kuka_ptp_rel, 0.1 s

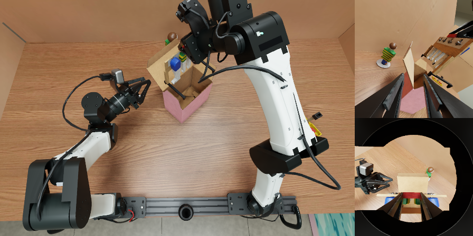R joints 26 119 146 -74 -14 -13, 432 -2 354, 52 50 -70, 69 -72 0, 36. L joints 2 92 35 56 47 -35, 400 133 215, 69 -72 0, -59 -56 58, 39. Camera 55 32 784, 35 -1 -94, -3 -100 0

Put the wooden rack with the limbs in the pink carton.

R: PTP_REL {A1 0.00, A2 -1.17, A3 -2.96, A4 1.73, A5 0.00, A6 0.00}
R: GRIP(24.6)
L: GRIP(39.9)
